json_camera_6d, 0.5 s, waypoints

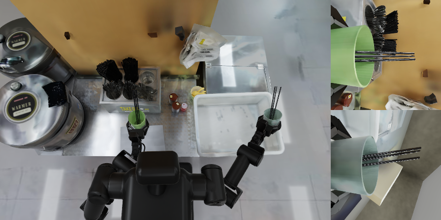R 663 55 1136, 68 -63 37, 69 38 -62, 88. L -166 56 1118, -2 -89 45, 100 -3 -2, 91. Camera 1334, -1 -30 -95
{"right": {"position": [0.663, 0.055, 1.136], "rotation": [-0.252, -0.676, -0.692, 0.687, 0.379, -0.620], "gripper": 0.088}, "left": {"position": [-0.166, 0.056, 1.118], "rotation": [-0.032, -0.447, -0.894, 0.999, -0.034, -0.019], "gripper": 0.091}}

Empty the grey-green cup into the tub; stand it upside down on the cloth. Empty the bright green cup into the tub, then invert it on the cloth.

{"right": {"position": [0.663, 0.055, 1.136], "rotation": [-0.252, -0.676, -0.692, 0.686, 0.380, -0.621], "gripper": 0.064}, "left": {"position": [0.025, 0.000, 1.136], "rotation": [-0.041, -0.368, -0.929, 0.911, 0.368, -0.186], "gripper": 0.064}}
